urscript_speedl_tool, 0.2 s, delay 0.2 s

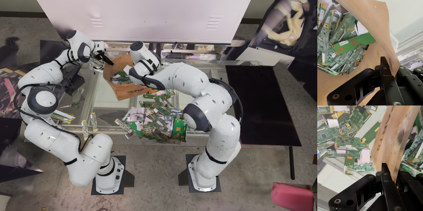R -71 925 687, 9 98 15, -64 -6 76, 11. L -334 942 834, 40 90 19, -68 15 71, 9. Camera 1168, 1 89 46, 100 -1 0

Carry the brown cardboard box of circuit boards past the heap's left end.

speedl(in_tool([0.205, 0.119, 0.037, 0.07, -0.02, 0.39]), a=5) # right
rq_move(254) # right
speedl(in_tool([0.081, 0.174, 0.009, 0.17, 0.06, 0.38]), a=5) # left
rq_move(255) # left
